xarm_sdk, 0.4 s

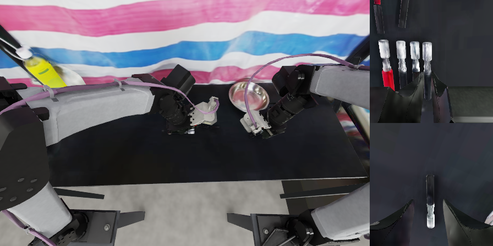R 297 -258 23, -19 36 -91, 90 43 -1, 39. L 298 15 26, 0 -46 -89, -100 -1 1, 10. Camera 57 -2 551, 46 2 -89, 2 -100 -1
right.set_servo_cartesian([296.8, -258.0, 22.6, -179.1, -23.9, 115.4])
right.set_gripper_position(376)
left.set_servo_cartesian([297.6, 15.2, 25.5, 179.7, -27.1, -89.3])
left.set_gripper_position(93)

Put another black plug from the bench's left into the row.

right.set_gripper_position(0)
left.set_servo_cartesian([300.8, 12.9, 31.8, 180.3, -27.4, -89.8])
left.set_gripper_position(240)
